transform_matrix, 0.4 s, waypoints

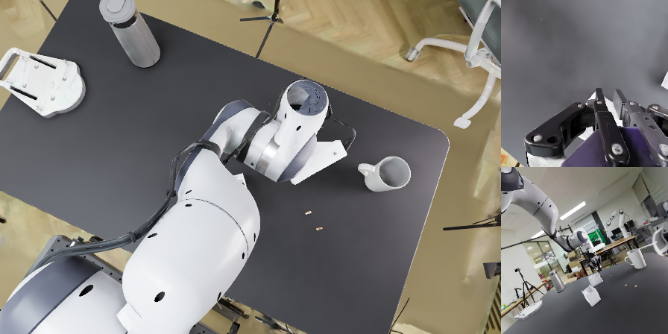R 635 -146 104, -2 -2 -100, -84 55 1, 19. Camera 400 -163 964, 18 9 -98, 47 -88 0
matrix: -0.545 -0.838 -0.018 0.635 -0.838 0.545 -0.016 -0.146 0.023 0.006 -1.000 0.104; gripper: 0.019

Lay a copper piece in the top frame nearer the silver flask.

matrix: -0.899 -0.438 -0.001 0.595 -0.438 0.899 -0.005 -0.196 0.003 -0.004 -1.000 0.103; gripper: 0.020
